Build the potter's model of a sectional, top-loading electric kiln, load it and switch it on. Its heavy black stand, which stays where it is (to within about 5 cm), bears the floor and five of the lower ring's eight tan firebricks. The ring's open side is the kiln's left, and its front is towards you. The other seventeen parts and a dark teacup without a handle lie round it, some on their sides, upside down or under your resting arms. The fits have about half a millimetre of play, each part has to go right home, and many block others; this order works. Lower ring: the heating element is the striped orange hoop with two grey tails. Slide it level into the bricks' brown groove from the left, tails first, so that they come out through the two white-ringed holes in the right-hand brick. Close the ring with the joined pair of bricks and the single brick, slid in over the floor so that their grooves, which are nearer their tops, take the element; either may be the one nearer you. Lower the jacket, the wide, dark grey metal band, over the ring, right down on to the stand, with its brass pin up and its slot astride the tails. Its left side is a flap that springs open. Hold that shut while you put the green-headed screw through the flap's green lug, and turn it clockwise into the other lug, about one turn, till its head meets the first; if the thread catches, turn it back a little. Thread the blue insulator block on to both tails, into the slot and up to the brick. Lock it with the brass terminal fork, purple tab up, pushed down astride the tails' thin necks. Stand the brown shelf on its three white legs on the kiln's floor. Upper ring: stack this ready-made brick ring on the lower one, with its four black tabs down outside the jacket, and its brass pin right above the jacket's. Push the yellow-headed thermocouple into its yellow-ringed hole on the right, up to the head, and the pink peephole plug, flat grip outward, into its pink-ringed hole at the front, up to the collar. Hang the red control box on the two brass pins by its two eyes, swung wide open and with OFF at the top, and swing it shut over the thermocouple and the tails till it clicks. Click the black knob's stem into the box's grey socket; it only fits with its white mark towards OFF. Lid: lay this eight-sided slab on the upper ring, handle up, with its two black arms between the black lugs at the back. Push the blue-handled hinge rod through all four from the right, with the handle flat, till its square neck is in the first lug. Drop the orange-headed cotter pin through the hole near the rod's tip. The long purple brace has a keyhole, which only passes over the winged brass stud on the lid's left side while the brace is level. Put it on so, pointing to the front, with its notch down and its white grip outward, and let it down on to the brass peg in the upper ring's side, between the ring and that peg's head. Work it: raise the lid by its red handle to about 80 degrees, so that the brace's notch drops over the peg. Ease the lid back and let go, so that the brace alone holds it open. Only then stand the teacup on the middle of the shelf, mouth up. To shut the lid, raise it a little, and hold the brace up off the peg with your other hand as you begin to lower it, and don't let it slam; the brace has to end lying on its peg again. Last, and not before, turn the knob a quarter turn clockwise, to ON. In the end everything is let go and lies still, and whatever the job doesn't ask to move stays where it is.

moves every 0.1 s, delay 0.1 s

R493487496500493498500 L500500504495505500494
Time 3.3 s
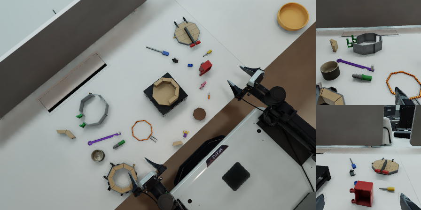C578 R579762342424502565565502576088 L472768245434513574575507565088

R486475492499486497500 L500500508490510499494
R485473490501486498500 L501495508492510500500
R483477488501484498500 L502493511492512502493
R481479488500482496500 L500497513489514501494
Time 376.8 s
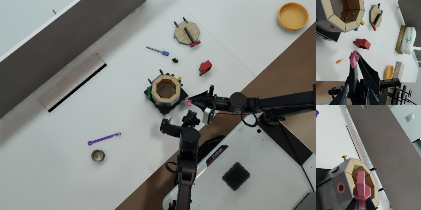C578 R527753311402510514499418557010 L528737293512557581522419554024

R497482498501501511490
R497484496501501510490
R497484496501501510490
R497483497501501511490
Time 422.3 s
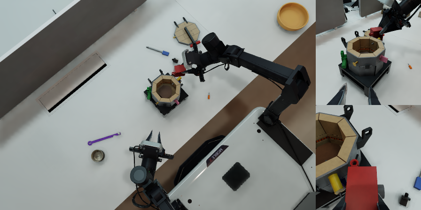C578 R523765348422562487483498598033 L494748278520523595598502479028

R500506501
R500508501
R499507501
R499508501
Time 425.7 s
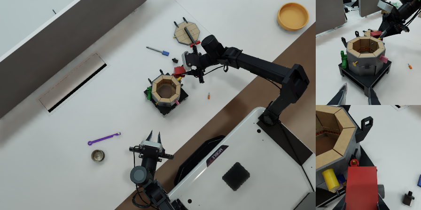C578 R523770348423562487483499598033 L494748278520523595598502479028

R502504500
R501504500
R501503500
R501501500500500500490
R501502500500500500523
R500502500500500500523
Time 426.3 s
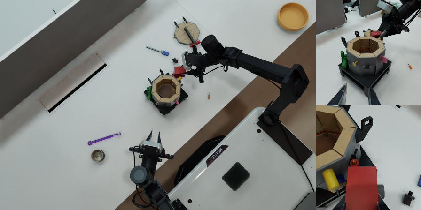C578 R523770348423562487483500598036 L494748278520523595598502479028

R500500500500500500515
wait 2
R499498500
R499498500
R499498500
R499498500
R506492501
R514486502
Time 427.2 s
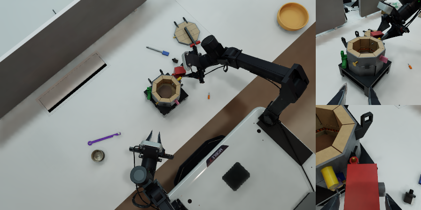C578 R524771348423563487483500599054 L494748278520523595598502479028

R515474503500499500495
R512465502500498500495
R493462506500497499479
R476462512500497497481
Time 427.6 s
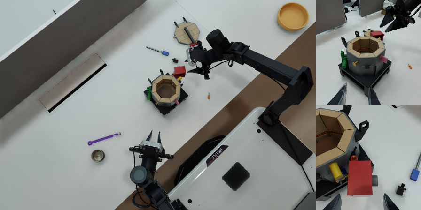C578 R528761350424564488483499599045 L494748278520523595598502479028

R473488518500496496468
R480515519500496493476
R491519513500498494488
R504519505500499497491
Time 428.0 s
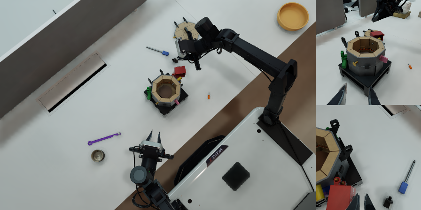C578 R518758357428568484479500598008 L494748278520523595598502479028

R512519500501499500493
R509522499
R502518499
R501507492501498503500
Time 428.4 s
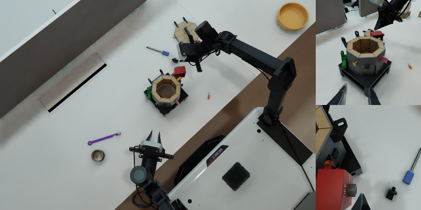C578 R522768358431570484479502598000 L494748278520523595598502479028

R504500485
R508495480
R510495480
R509497479
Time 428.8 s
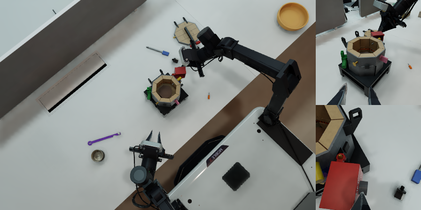C578 R525770352430570483477500597000 L494748278520523595598502479028

R506497479
R503497487
R501497490
R500498489
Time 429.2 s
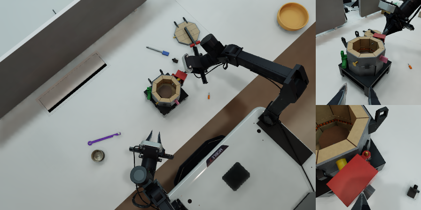C578 R527769345430569483476500597000 L494748278520523595598502479028

R499497489
R498497491
R498497493
R498497493
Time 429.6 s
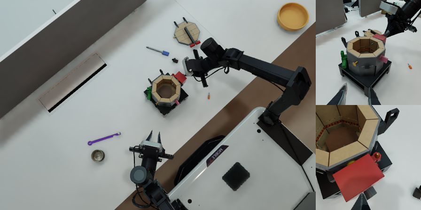C578 R527769341430569483477500597000 L494748278520523595598502479028

R497496492
R495495490498498502500
R495494492498498503500
R495494492498497503500
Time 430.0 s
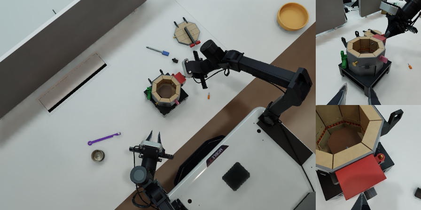C578 R527769340430570484478500597000 L494748278520523595598502479028

R495494492498497503500
R495494492498497503500
R495494492498497503500
R495494492498497503500
R495494492498497503500
R495495492498497503500
R495495493499497503500
R496495493499497503500
R502496500499499502500
R508498507500500501500
R515497514500502502514
R522498523501505502507
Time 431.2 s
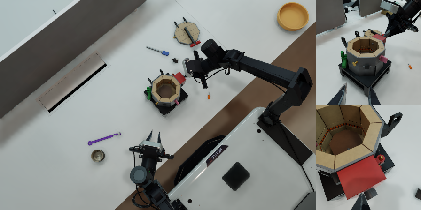C578 R527768340429568482477501597001 L494748278520523595598502479028

R514512531503510504508
R503524533504513506500
R496526531503513506500
R495526534503515506509
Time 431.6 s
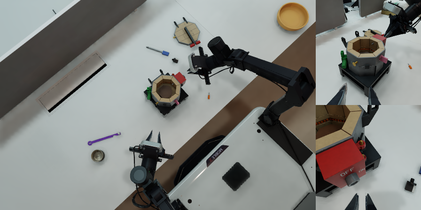C578 R530772347423562489485499599011 L494748278520523595598502479028

R496527537503516506509
R497526536504516505505
R497525536504516506509
R498523535503516506509
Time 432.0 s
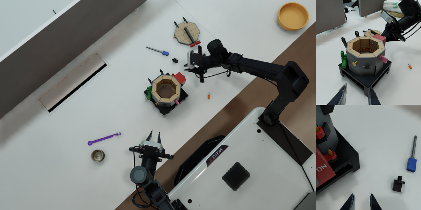C578 R527782356417555500498497600021 L494748278520523595598502479028

R499521533503515505505
R501515527503512503500
R502513524503511503507
R503513522502510502507
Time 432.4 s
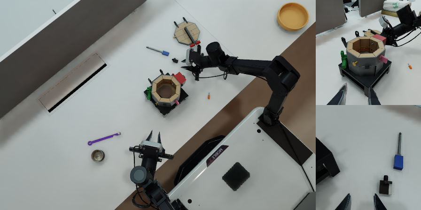C578 R524788363413549510509496599030 L494748278520523595598502479028

R504512521502510501500
R505510519502509500500
R505509518502509500500
R506509517502508500500
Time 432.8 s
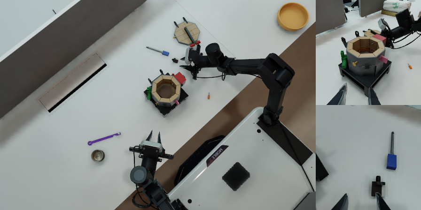C578 R523791367412546515515496599035 L494748278520523595598502479028

R506509517502508500500
R506509517502508500500
R507508515501508499500
R507506513501507499500
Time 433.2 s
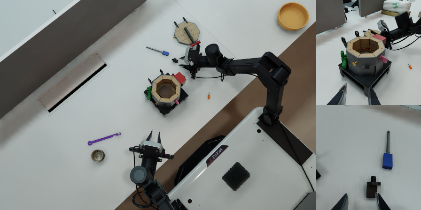C578 R522793369412544518518496598035 L494748278520523595598502479028

R507504512501506499500
R508504511501506498500
R508505511501506498500
R508505511501506498500
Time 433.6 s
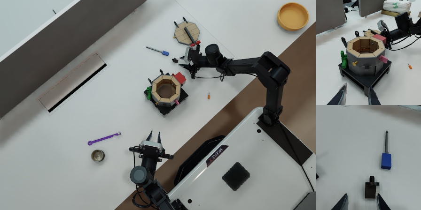C578 R522793369412543519519496598035 L494748278520523595598502479028

R508504511502506498500
R508504511502506498500
R508504511501505498500
R508504511501505498500
R507504510501505498500
R507504510501505498500
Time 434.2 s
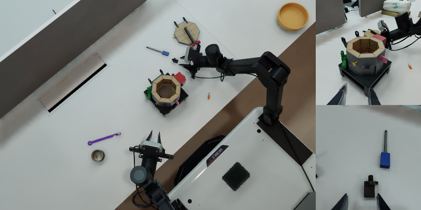C578 R523794369412543519519496598035 L494748278520523595598502479028

R507504510501505498500
R507504510501505498500
R507504510501505498500
R507504509501505498500
R506504508501504498500
R504503504
R503502504
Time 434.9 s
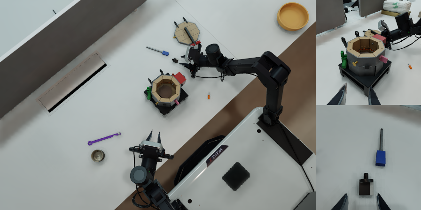C578 R524794371413544522522495598035 L494748278520523595598502479028

R503502504
R503502503
R503503503
R503502504
R503502504
R503502503
R503502503
R496506506501501499500
R490510507502500499500
R488510508
R490506506503500499500
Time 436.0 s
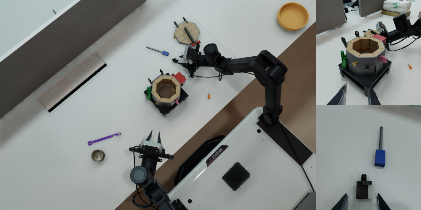C578 R521797372413545521521495598035 L494748278520522595598502479028

R493503507503501499500
R494503506
R495504505
R495505505
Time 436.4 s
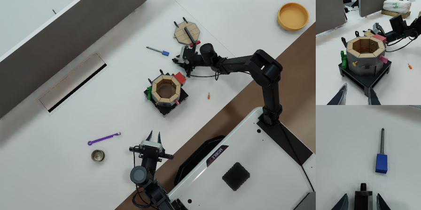C578 R518798373413544521520494598035 L494748278520522595598502479028

R495505506
R495504506
R498503505
R501502504
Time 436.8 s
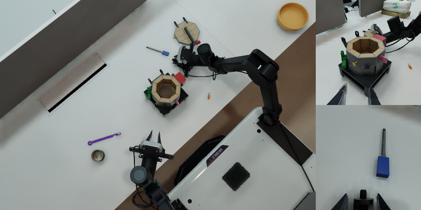C578 R515800374413545521520493598035 L494748278520522595598502479028

R502501504
R502500504
R502501504
R502501504
R502501504
R502501504
R502501504
R501500503
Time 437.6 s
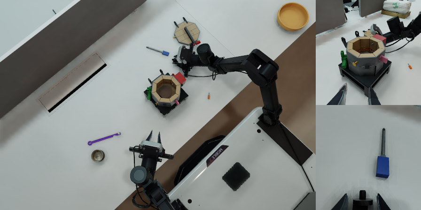C578 R515800374413545522521493598035 L494748278520522595598502479028

hold
hold
hold
R500500501500500500475
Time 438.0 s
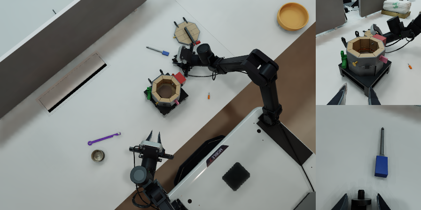C578 R515800374414545522521493597035 L494748278520522595598502479028

R500500500500500500475
R500500500500500500486
R501500500500500500490
R501501500500500500490
